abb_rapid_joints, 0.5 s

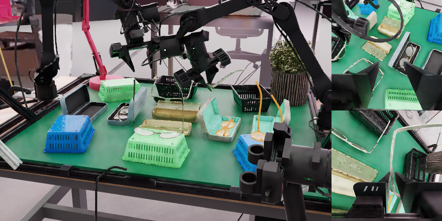R joints 2 124 102 -80 31 61, 78 -83 103, 52 -15 -84, 45 -79 42, 11. L joints 30 94 70 -57 34 86, 69 134 147, -44 -39 -81, -54 83 -11, 56. Camera -1178 -266 485, 91 23 -35, 25 -97 0
T_ROB_R: MoveAbsJ [1.8,124.2,102.1,-79.7,31.1,60.7], vmax, fine, tool0;
T_ROB_R: g_MoveTo 11.0;
T_ROB_L: MoveAbsJ [29.5,94.5,69.6,-57.0,34.4,86.2], vmax, fine, tool0;
T_ROB_L: g_MoveTo 55.6;

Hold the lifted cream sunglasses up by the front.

T_ROB_R: MoveAbsJ [8.6,126.2,103.9,-81.6,39.6,58.2], vmax, fine, tool0;
T_ROB_R: g_MoveTo 0.0;
T_ROB_L: MoveAbsJ [32.3,102.5,75.1,-47.6,45.2,64.8], vmax, fine, tool0;
T_ROB_L: g_MoveTo 56.5;
